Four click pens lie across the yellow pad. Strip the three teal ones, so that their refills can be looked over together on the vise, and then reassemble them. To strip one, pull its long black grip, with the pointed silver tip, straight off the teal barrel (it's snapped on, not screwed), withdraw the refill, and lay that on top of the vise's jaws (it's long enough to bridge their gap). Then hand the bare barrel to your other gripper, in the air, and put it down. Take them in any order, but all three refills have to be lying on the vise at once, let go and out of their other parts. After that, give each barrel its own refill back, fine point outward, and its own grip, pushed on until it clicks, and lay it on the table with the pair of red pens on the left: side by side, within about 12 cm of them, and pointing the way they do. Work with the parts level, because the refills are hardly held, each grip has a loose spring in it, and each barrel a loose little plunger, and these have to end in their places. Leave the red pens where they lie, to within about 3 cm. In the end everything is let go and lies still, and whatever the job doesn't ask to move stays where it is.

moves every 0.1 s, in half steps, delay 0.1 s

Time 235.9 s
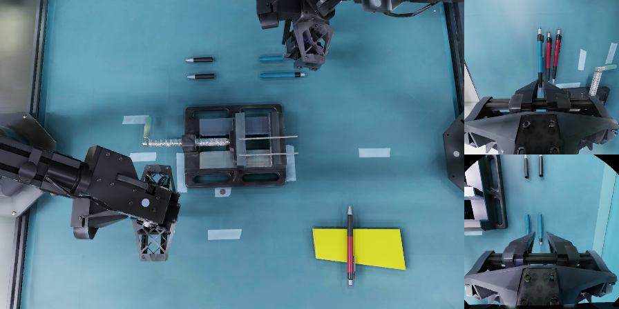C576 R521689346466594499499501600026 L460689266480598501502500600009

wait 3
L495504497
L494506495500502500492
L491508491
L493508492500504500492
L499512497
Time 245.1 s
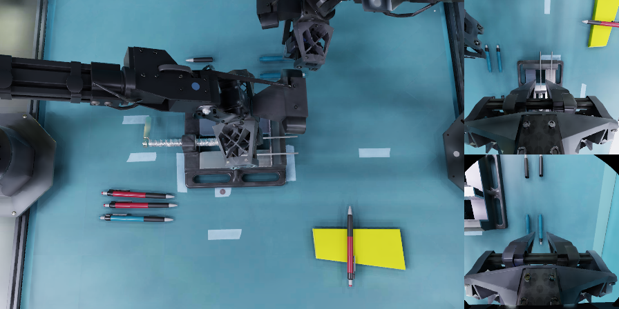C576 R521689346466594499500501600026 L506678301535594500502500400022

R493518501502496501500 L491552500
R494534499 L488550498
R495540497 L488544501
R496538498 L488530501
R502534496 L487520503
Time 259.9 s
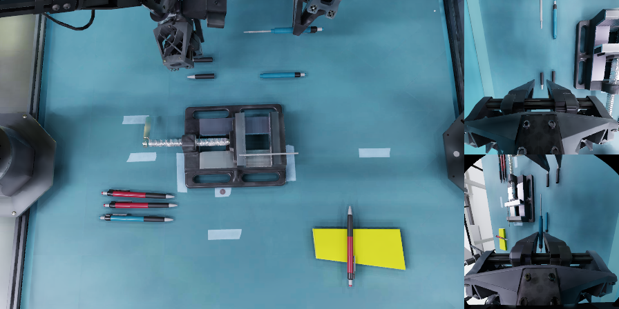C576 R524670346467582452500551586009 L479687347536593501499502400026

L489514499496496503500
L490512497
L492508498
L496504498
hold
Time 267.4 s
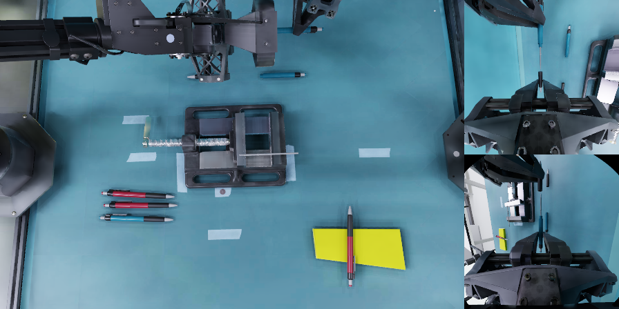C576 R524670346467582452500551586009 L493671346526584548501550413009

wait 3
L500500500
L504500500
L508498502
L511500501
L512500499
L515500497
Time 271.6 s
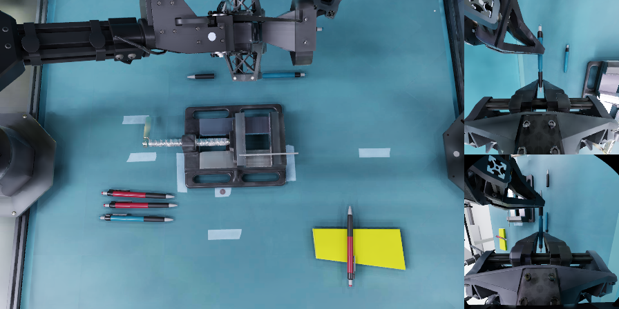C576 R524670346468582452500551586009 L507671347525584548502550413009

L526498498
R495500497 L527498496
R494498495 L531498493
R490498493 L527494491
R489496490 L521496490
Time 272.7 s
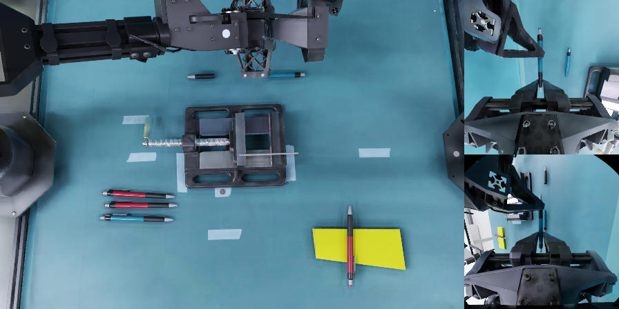C576 R526670347469582453500550587009 L510671348524584549502550413009

R489498490 L488494489
R492496494 L484498492
R496498495 L481500493
L487498495
L490498497
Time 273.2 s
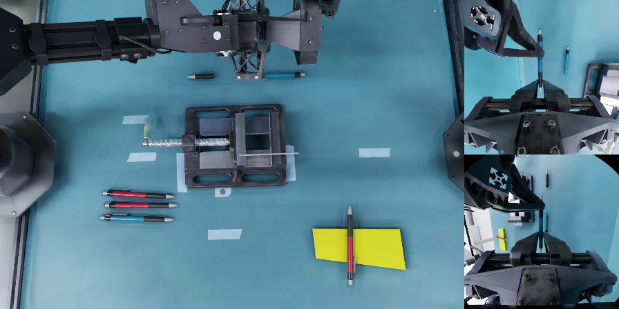C576 R524669346467581452500550586009 L508671347526584548501550413009

L490498497
R504502502 L492498498
L492498498
L491498500
R504500502 L493498501
R504502505 L495500502
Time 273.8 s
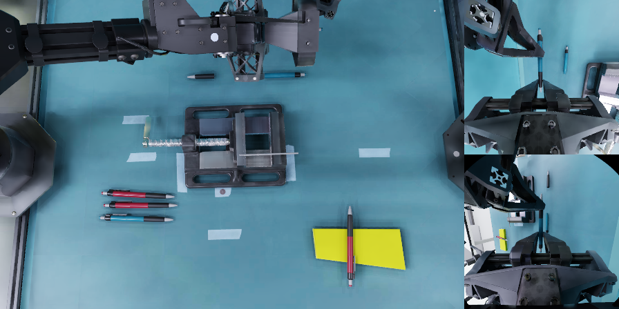C576 R523669345467581452499551586009 L507671346526584548501550413009

R504502505
R504502505
R504502505
R504500505 L496500503
R504500505
R503500506 L498496504
R503502504
R503500504
R503500504
R503500504
R503502504
R502502501500500500519
R503500504500502500519
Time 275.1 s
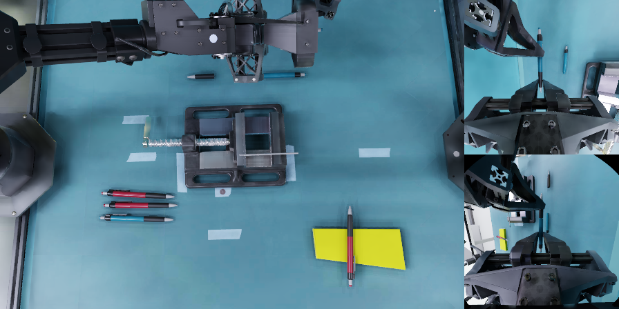C576 R523669345467581452499551586011 L507671346526584548501550413009

R501500503500502500515
R497500494 L504500497
R491498491 L503502499
R492498489 L504502497
R493498492
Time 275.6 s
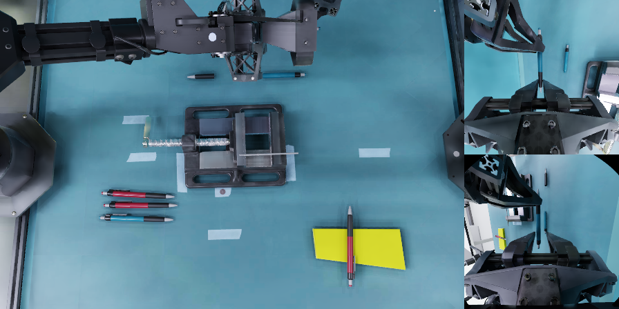C576 R525670347467582453500550586027 L506671346526584548501550413009

R496492498
R502486505
R509476514
R510466521
R512466524 L492500498
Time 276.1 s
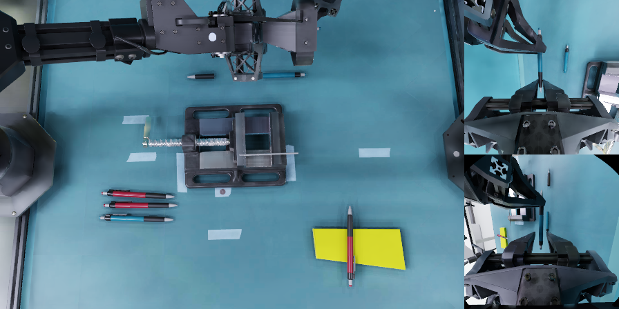C576 R525668346468581451499551586027 L507670346526584548501550413009

R512470524 L482502500
R507478517 L465498498500502500492
R504486513 L450496497498504499492
R502492510 L441498492498512499492
R502490510 L439500487497518501492
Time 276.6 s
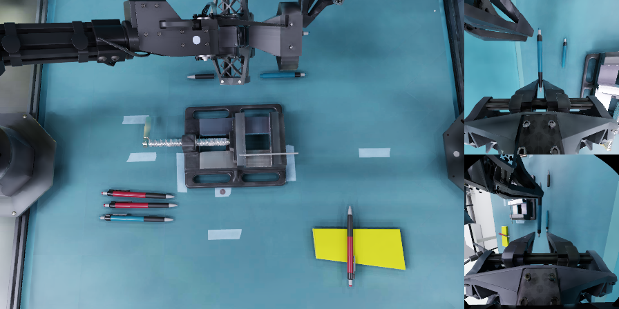C576 R526664348468581451499551586027 L499671345528584547498549413009

R504492509 L453502473495528502492
R502492510 L464504466493534501492
R501494507 L472506454490544502492
R499496506 L475510449489550503492
L475508440489558503492
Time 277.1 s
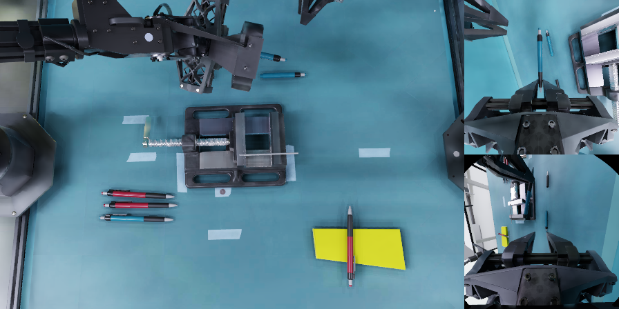C576 R526664349467581452500551586027 L491670336539586533469546417009

L472512432487562504492
R498512495505500498500 L469512421486568506492
R497520489512500499500 L466512417484572510492
R491546473524500501500 L465514415485576512492
R485568459534498500500 L465512412484576514492
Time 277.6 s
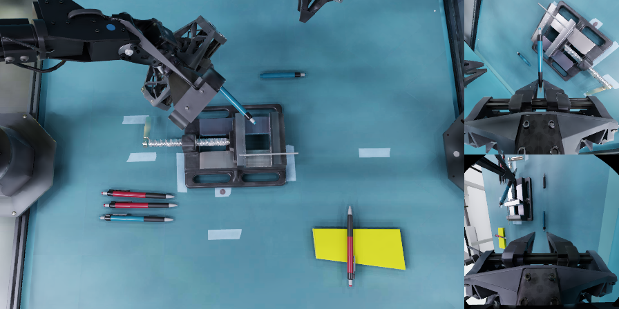C576 R526666350466585459502544590027 L485670320544590502424539448009

R480582447543496500500 L463514411486578518492
R481588445546496499500 L463514411488578519492
R484588449546498499500 L465512407491580518492
R487588451544498498500 L467510402494582517492
R492570462534498500500 L469508403496584516492
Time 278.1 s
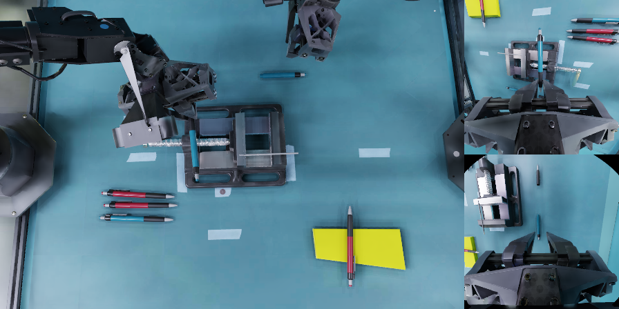C576 R521682340466593490501511599027 L476671302526594476404527503009

R497554471523498499500 L468510405500586518492
R504532484513498497500 L466514408502586519492
R509522491505498496500 L466514408503586520492
R511518492 L465514410506584519492
R509516491 L463516411509586518492
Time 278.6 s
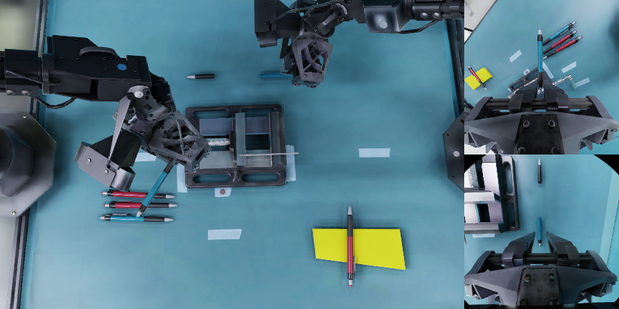C576 R519687338465594500500500600027 L469671284499596473424517563009

R509516491 L465514415510584516492
R509516491 L466514417511580514492
R508514493 L469514425510574512492
R505512494 L471514433511568510492
R503508495 L476522442509558509492
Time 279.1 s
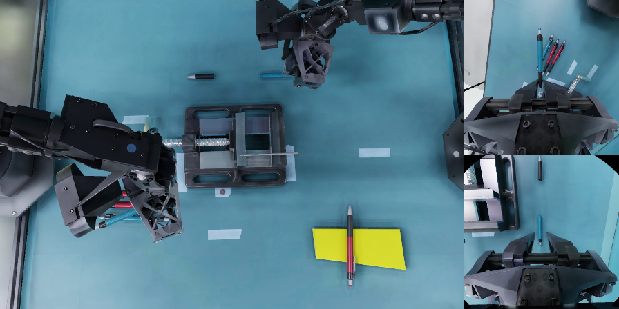C576 R520688337466594500500500600027 L462671267482598488472506596009

R501506498 L479530449509550509492
R501506498 L481550459507540508492
R500504500 L483566464505534507492
R502506501 L486578475505526507492
R501504498 L481582484505518507492
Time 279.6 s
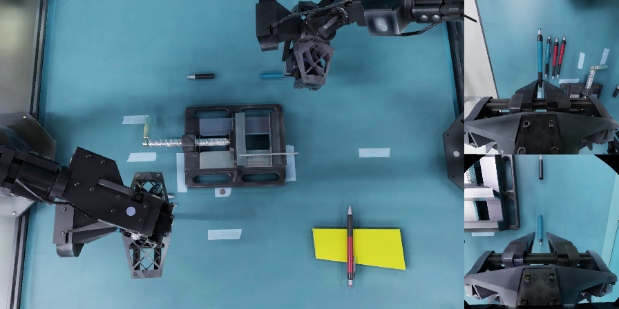C576 R521689337466594499500500600027 L460679259480598499501501600009

L482572491504510509492
L483558494503506508492
L485540499502504510492
L483528498502504510492
L483520498502502510492
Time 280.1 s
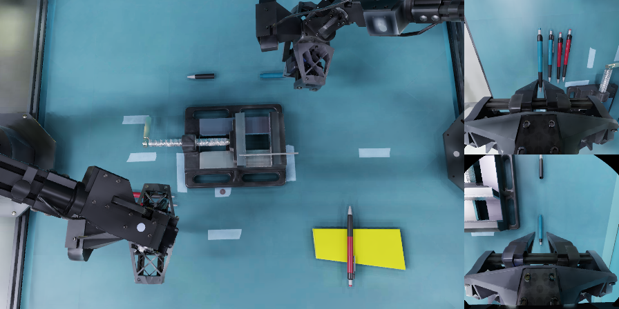C576 R521689337467594499500501600027 L460687258480598500505501600009

L484518501503502508492
L483518498502502510492
L485518499502502510492
L487514500503502508492
L489508499
L494504499
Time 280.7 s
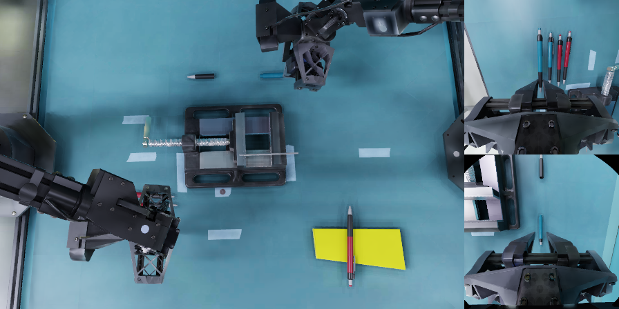C576 R521689337467594499500501600027 L458689258477597502506500600009

hold
hold
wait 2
L503508499
L500516500
L498528499
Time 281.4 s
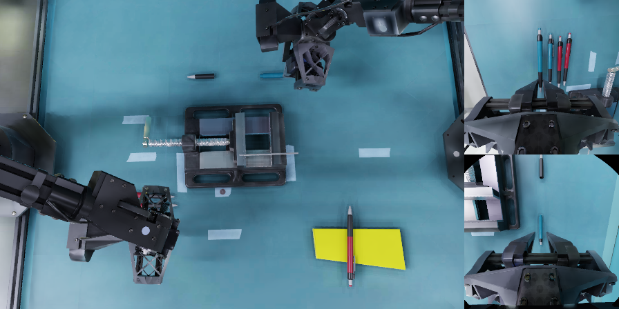C576 R521689337467594499500501600027 L458691258476597502506499600009

L498536499
L500534500
L500528500
L500516500
L499508502
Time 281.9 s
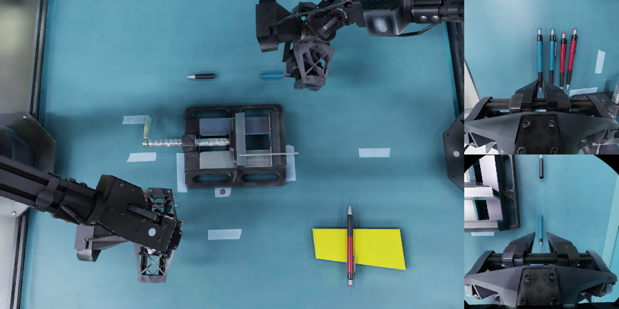C576 R521689337467594499500501600027 L458697258476597502506499600009

L498504499
hold
hold
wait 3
L498500499498500499514
L500500500498500499509
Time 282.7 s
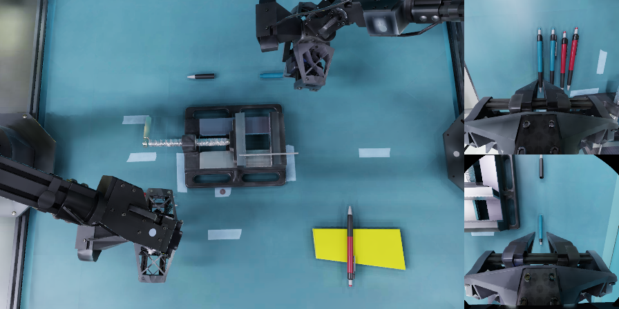C576 R521689337467594499500501600027 L458697258476597502506500600011

L502498501500498500506
hold
hold
hold
L502486501
L503476499
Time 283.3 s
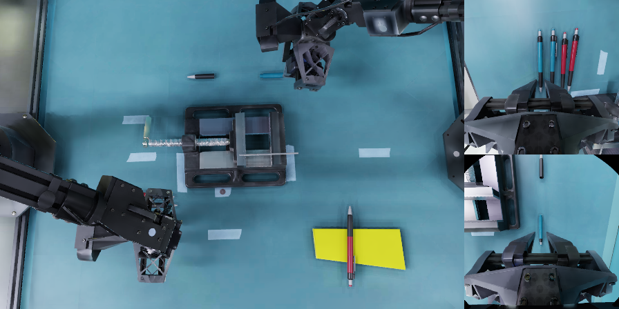C576 R521689337467594499500501600027 L457697258475597502506500600017

L505450498499500497505
L508428497500500496505
L512414499498494495500
L513412500499490497500
L517418502499480497500
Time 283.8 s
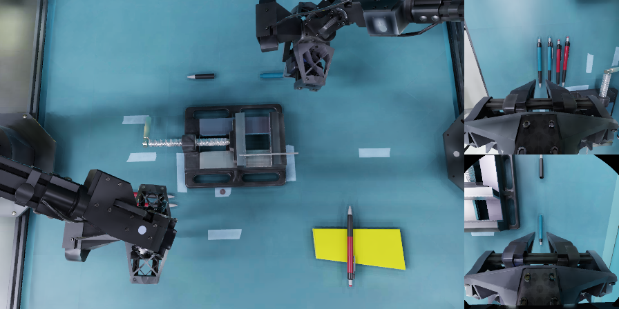C576 R521689337467594499500501600027 L457685258475597502505499600022

L523424507499474497500
L528446515497462496500
L533466519497454496500
L540480523497442496500
L541488526498434499500
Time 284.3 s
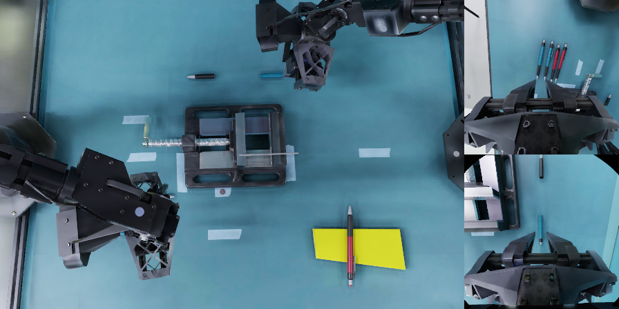C576 R521689337467594499500501600027 L461675261475597495476499597022

L548492529498424499500
L554496530496418500500
L557496534496412500500
L559496535496410498500
L560498536496408498500
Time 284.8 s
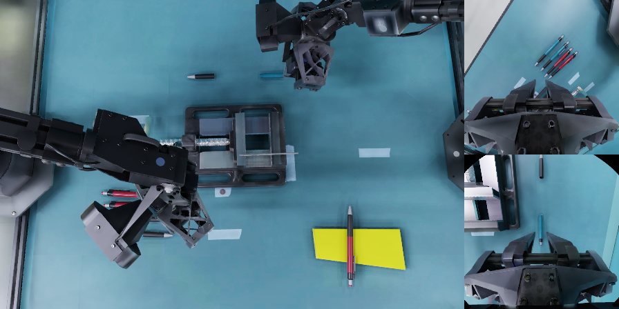C576 R521689337467594499500501600027 L468675267480596482428498569022

L560496536495410497500
L561496534495410497500
L562494537496408495500
L561494538496408495500
L563494539496408495500
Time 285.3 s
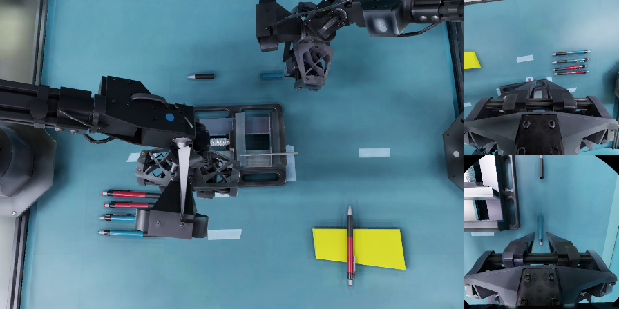C576 R521689337467594499500501600027 L480675275498596471400498499022

L562494541497408494500
L560496540497408494500
L560496540497410494500
L558496544497410494500
L558494544499412493500
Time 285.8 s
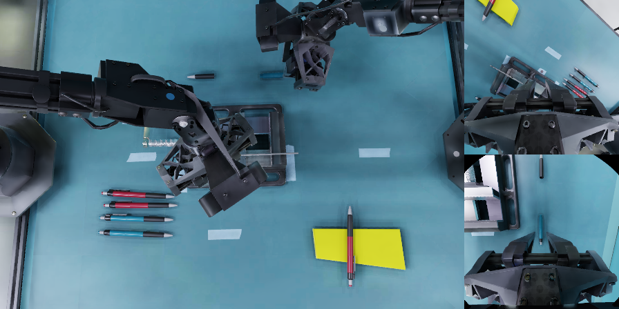C576 R521689337467594499500501600027 L491675282519595476425498433022

L557496543499414493500
L558492541500422491500
L555488537503432490500
L549490532503442490500
L545492526502450492500
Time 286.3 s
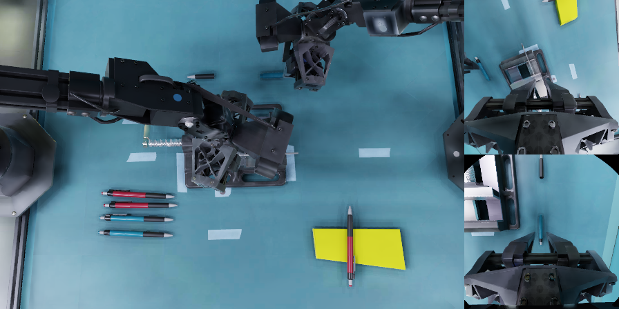C576 R521689337467594499500501600027 L499676290529595490472498404022

L538500518502462492500
L535506511502470492500
L530506507502480492500
L526502507502488492500
L521494502502494492500
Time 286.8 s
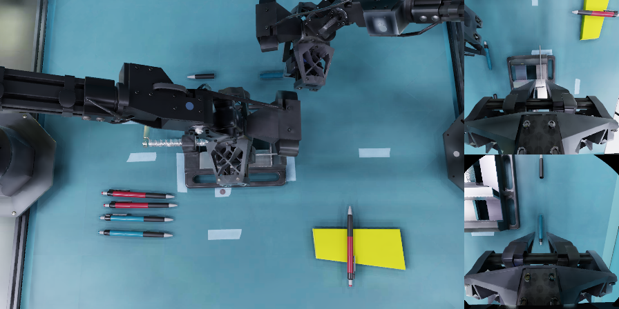C576 R521689337467594499500501600027 L503679293531595499499499400022

L520490501502498492500
L517488498501498494500
L518488496499500493500
L517486498499500493500
L517488498501500494500
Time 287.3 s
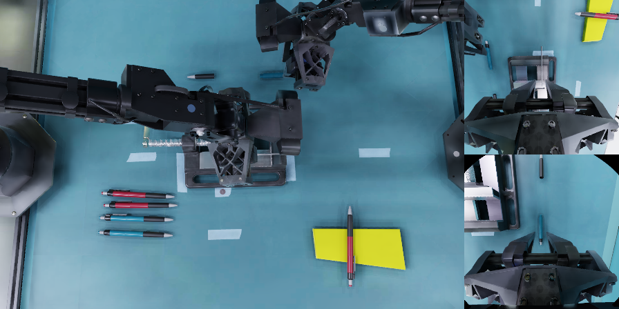C576 R521689337467594499500501600027 L504679294532595500501499400022

L514490498
L507494499
L504496500
hold
hold
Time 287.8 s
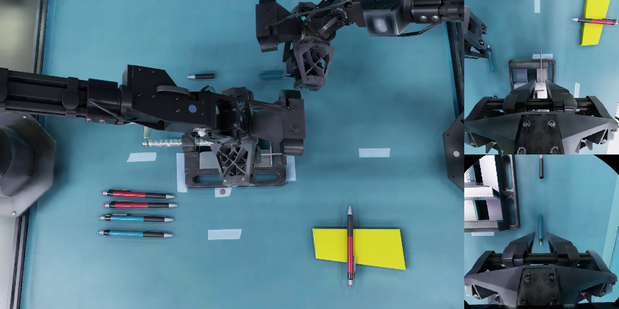C576 R521689337467594499500501600027 L505678293534594500501500400022

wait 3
R497510501 L499508497
R496518503501500503500 L497520496
R495534502 L497534496497498501500
R497544501 L495548497
R501542498 L490550497
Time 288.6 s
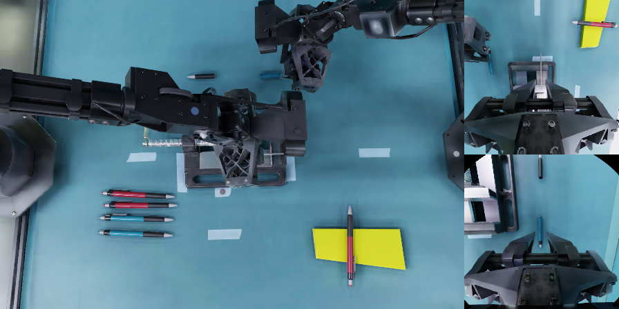C576 R520693337465594500500500600027 L507681293536593500501499400022

R503536499 L489544499
R504522497 L489530499
R504514497 L489520499
R503506499 L488516498
R504506497 L487514500
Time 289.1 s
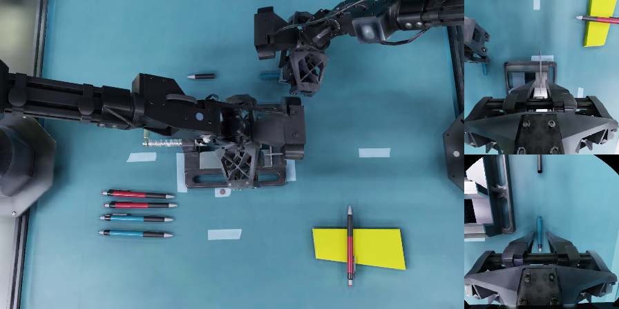C576 R519697337465594500501500600027 L507685293536593500501499400022

R504504497 L488514501
R504506497 L489512499
R504504497 L491508500
L493508501
R501500498500498500473 L496504500502500501478
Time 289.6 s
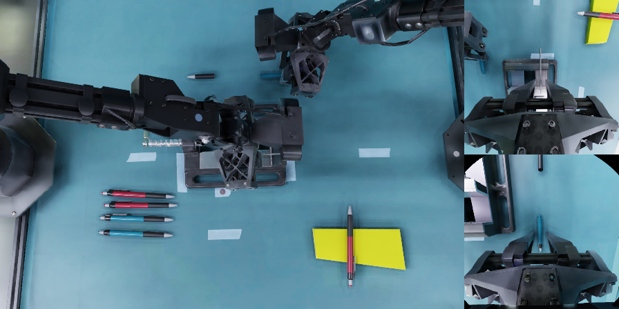C576 R520698337466594500500500600027 L505687293535594500502499400022

R500500500500498500473 L500502500500500500478
R500502500500498500486 L500500500500500500491
R500500500500500500492
R500500500500500500492
R500500500500500500492
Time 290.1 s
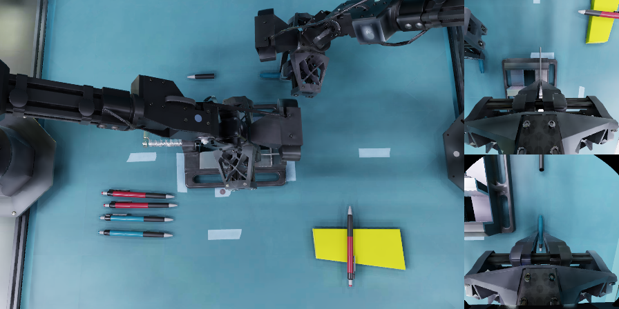C576 R520698337466594499499500600009 L505687293534594500502499400000

R500486500 L502486501
R501470503 L500476500
R503436508487500500492 L496456512503500499500
R501402521477502501492 L496438521505500498500
R500384538463504506492 L487436552513500496500
R505386547454504506492 L478442581522500493500
R506394548450502506492 L464454614528498494500
